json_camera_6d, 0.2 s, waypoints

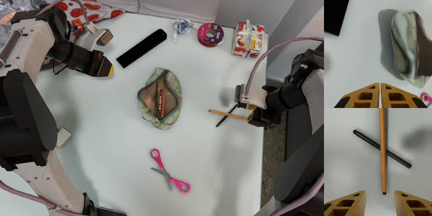R 259 15 676, -33 30 89, 21 -90 38, 29. L -153 -109 676, 62 22 75, 70 27 -66, 0. Camera 701, 0 -36 -93
{"right": {"position": [0.259, 0.015, 0.676], "rotation": [-0.920, -0.313, -0.237, 0.209, -0.901, 0.380], "gripper": 0.029}, "left": {"position": [-0.153, -0.109, 0.676], "rotation": [0.344, -0.939, -0.017, 0.702, 0.269, -0.659], "gripper": 0.000}}

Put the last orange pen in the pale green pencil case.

{"right": {"position": [0.258, 0.010, 0.677], "rotation": [-0.927, -0.284, -0.244, 0.183, -0.913, 0.366], "gripper": 0.028}, "left": {"position": [-0.146, -0.120, 0.670], "rotation": [0.349, -0.934, -0.074, 0.667, 0.303, -0.680], "gripper": 0.000}}
